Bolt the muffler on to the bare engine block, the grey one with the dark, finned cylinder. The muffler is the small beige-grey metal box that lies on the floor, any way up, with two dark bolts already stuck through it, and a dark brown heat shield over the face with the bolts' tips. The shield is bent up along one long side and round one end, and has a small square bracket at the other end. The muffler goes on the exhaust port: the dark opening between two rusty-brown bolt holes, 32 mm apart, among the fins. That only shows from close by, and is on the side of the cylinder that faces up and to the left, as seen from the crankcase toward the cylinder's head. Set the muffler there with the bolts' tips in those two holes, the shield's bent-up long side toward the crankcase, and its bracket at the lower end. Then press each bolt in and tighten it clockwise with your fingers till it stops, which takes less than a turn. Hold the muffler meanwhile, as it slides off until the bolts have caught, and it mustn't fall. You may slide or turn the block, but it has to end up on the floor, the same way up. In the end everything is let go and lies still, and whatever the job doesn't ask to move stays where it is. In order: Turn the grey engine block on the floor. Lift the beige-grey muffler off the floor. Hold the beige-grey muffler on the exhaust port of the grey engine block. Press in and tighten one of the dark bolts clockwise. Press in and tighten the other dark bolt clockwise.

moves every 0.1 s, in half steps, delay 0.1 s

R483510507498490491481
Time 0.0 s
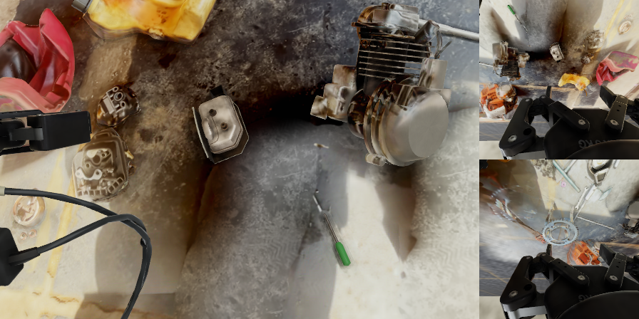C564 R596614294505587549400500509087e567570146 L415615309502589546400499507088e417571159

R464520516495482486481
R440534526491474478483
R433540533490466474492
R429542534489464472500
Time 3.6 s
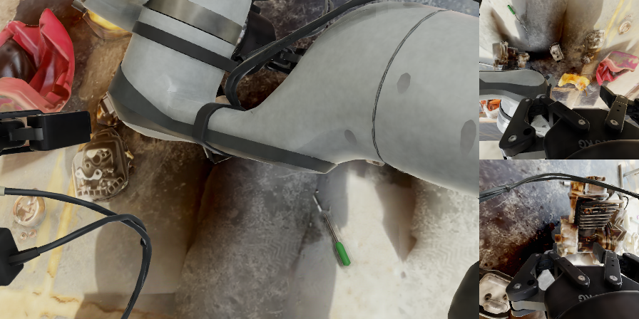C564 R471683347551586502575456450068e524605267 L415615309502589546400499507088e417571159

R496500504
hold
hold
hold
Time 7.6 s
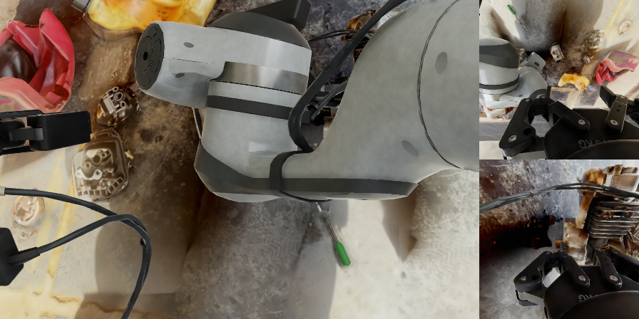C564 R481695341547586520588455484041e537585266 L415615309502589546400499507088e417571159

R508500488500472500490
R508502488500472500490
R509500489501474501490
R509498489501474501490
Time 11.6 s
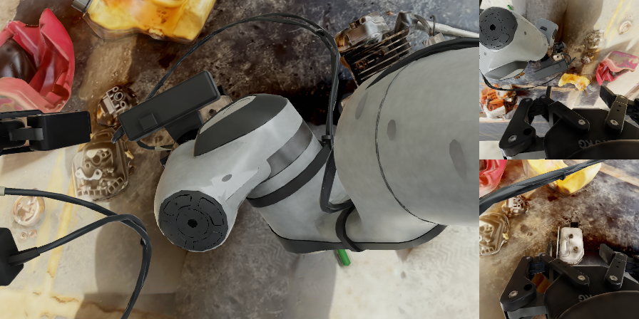C564 R429695340479575563594497535087e532585263 L415615309502589546400499507088e417571159

R500504497
R499504496
R499504496
R499504496
hold
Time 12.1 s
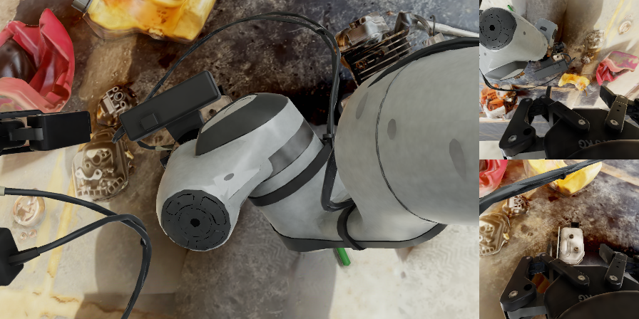C564 R429696340479575563594497535087e532585263 L415615309502589546400499507088e417571159

hold
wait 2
R501512504501502501500
R499522508
R496536514
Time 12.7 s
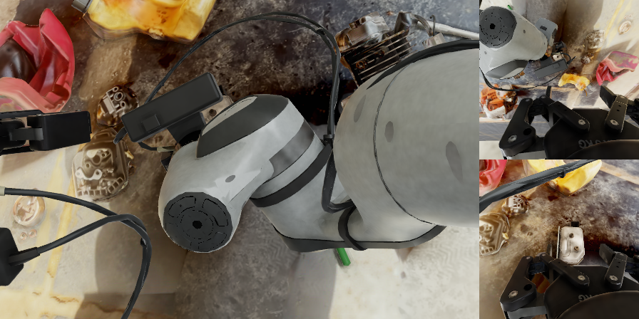C564 R430698341479575563594497534087e531587264 L415615309502589546400499507088e417571159

R495540518501502501500
R495538518
R492536515
R492524512
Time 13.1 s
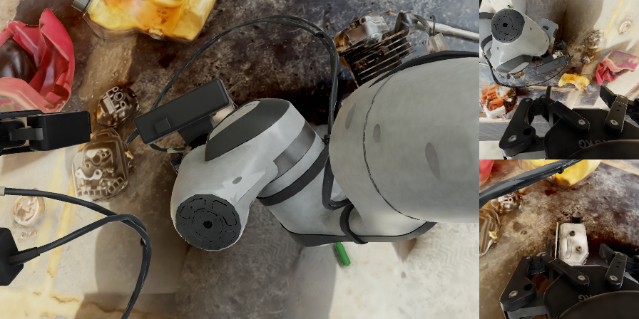C564 R429706344480574564594497533087e529593266 L415615309502589546400499507088e417571159

R495520510
R497512505
R497508505
R497502503
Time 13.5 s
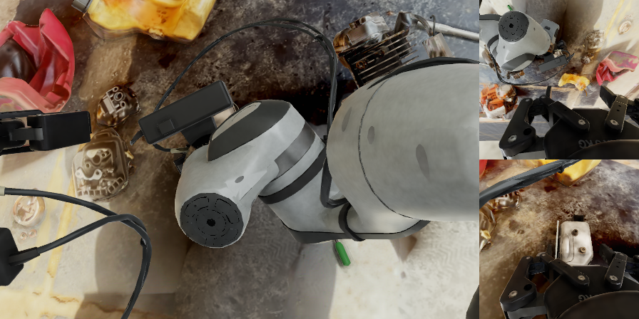C564 R428710345479574564594497533087e528596267 L415615309502589546400499507088e417571159

hold
hold
hold
hold
R499500501500500500460
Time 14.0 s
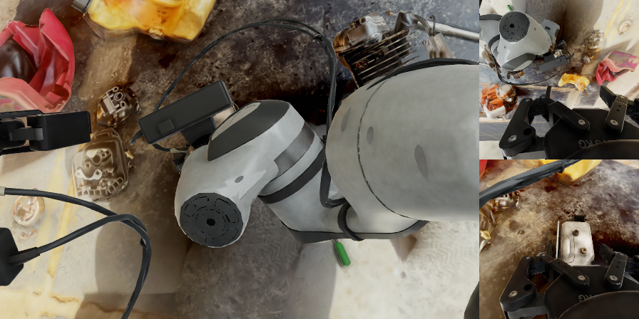C564 R428710345479574564594497533087e528597267 L415615309502589546400499507088e417571159

R499500501500500500460
R500502500500500500460
R500502500500500500460
R501502501500500500460
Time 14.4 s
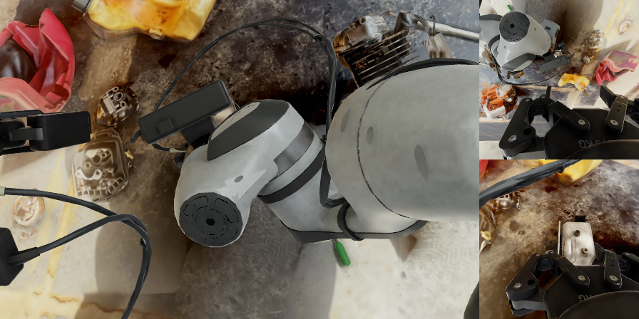C564 R428709345479574564594497534066e528597267 L415615309502589546400499507088e417571159

R501502501500500500460
R501472501500500500460 L509504508495498494500
R501442501 L519508512490496485500
R512402495506496500490 L535514528480494475500
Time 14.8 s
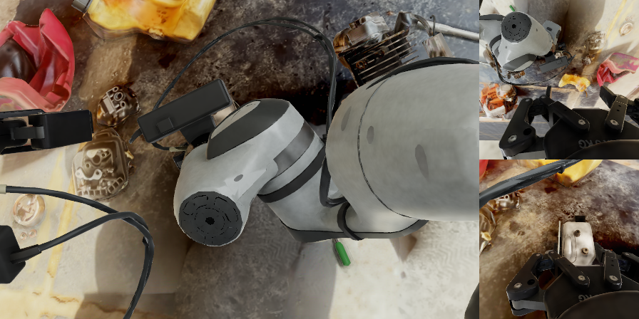C564 R428705346479574564594498533066e529592265 L417616309506590543400504505088e416567163

R524386484511490498490 L543518534475494469500
R546398473524484494490 L550520538471494467500
R560410471533480495490 L549520537471492467500
R563418466539478495490 L550520536468490470500
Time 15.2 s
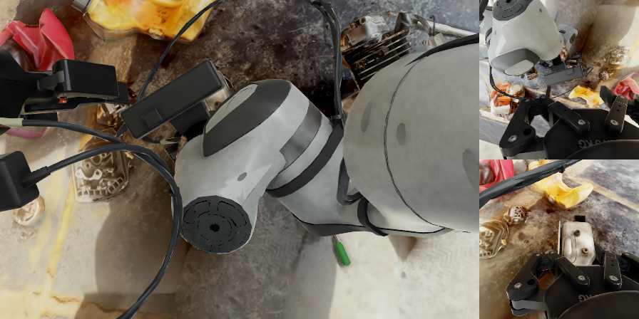C564 R435684342474563573590488543066e535576257 L426621316525593525404527496088e412555179

R561414467539480495490 L550522536468490470500
R561410470540482494490 L553522539466492471500
R561414467540482491490 L551524540465492472500
R564414467540486491490 L553524539463492474500
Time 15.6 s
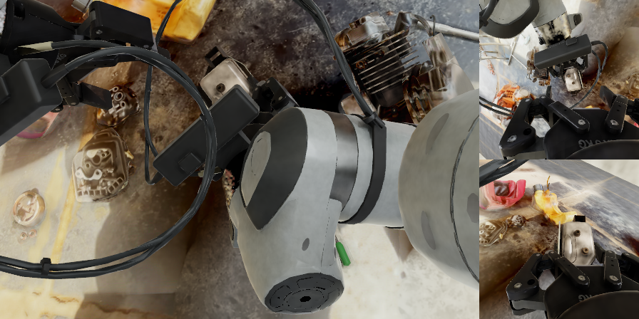C564 R448667336465543583581469550066e543560244 L437627323544590505412544480088e412547201

R561412467542486493490 L553524541465494475500
R556420467537488494490 L547522535467494478500
R551432470533490495490 L542520532467494481500
R532454482523496496490 L535514525474496486500
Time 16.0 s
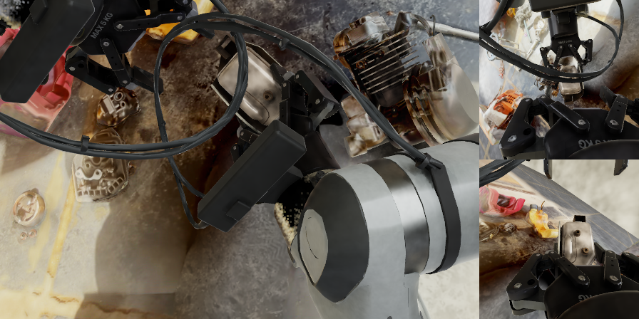C564 R460651331460522589574451546066e550551232 L448633330558580485422550464088e415544223

R519470488514498498490 L526512523481498488500
R504486496506498498490 L518506514489498494500
R503490497 L509502508493500495500
R500494497 L505498503
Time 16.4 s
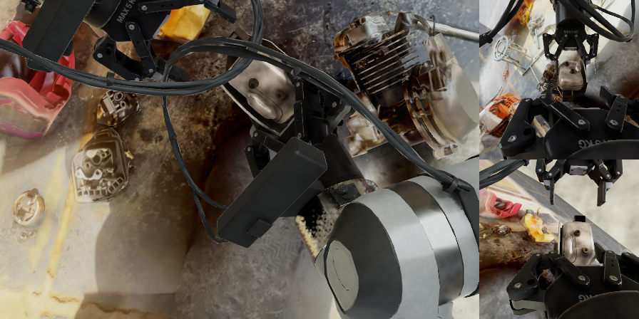C564 R462648329459518590573448544066e553549228 L452635333562575478425551458088e419545234

R500494497
R500494497
R500494497
R501494499
